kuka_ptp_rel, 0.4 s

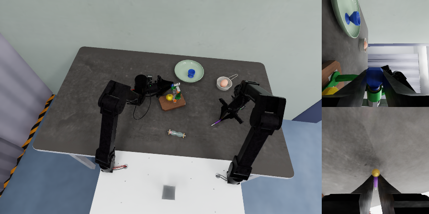R joints -4 112 79 -70 -20 46, 303 -272 30, -25 37 -90, -82 -58 -1, 7. L joints -16 122 62 57 50 -84, 452 27 116, 38 -92 -7, 1 -8 100, 26. Camera -181 40 911, 52 3 -86, 9 -100 1

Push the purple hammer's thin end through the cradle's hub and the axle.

R: PTP_REL {A1 9.07, A2 -7.27, A3 -0.34, A4 0.30, A5 3.58, A6 5.76}
R: GRIP(0.0)
L: GRIP(0.0)
